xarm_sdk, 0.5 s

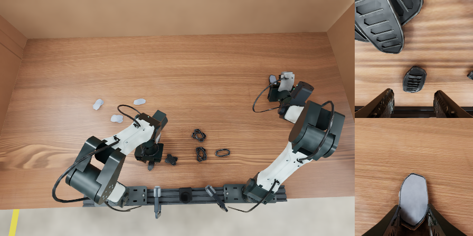R 468 -422 14, 85 4 -53, 4 -100 -1, 30. L 133 138 31, -38 5 -93, -13 -99 -1, 35. Camera 19 0 903, 32 3 -95, -2 -100 -4
right.set_servo_cartesian([468.2, -421.7, 14.3, -178.4, -57.9, 1.0])
right.set_gripper_position(267)
left.set_servo_cartesian([133.4, 137.7, 30.8, -179.7, 22.3, -7.1])
left.set_gripper_position(316)

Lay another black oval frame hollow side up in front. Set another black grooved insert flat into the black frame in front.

right.set_servo_cartesian([469.1, -424.3, 43.1, -182.1, -60.5, 3.7])
right.set_gripper_position(448)
left.set_servo_cartesian([133.6, 137.6, 30.8, -179.7, 22.3, -7.1])
left.set_gripper_position(321)
